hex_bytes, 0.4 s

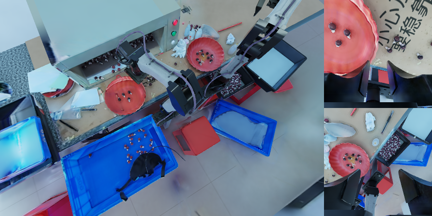R 492 482 583, 18 88 43, 92 0 -39, 87. L -117 686 352, -23 95 23, 66 -2 75, 38. Camera 798, 0 97 26, 100 0 0

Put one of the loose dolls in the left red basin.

8008008008008008000006C0BDCA6F83380C66E82C
